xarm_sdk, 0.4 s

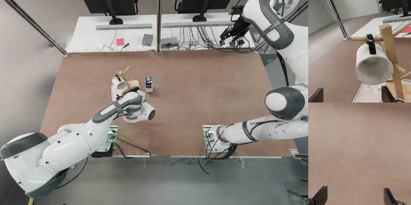R 580 -457 493, 5 5 -100, 17 -98 -4, 85. L 299 292 307, 61 69 -40, 62 -72 -31, 86. Camera -41 32 1055, 32 2 -95, 0 -100 -2
right.set_servo_cartesian([580.4, -456.6, 493.1, -177.8, -3.6, 9.9])
right.set_gripper_position(848)
left.set_servo_cartesian([299.5, 292.4, 306.9, -142.1, -59.6, 6.4])
left.set_gripper_position(850)

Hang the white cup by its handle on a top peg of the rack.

left.set_servo_cartesian([295.3, 294.2, 316.1, -140.6, -59.4, 5.6])
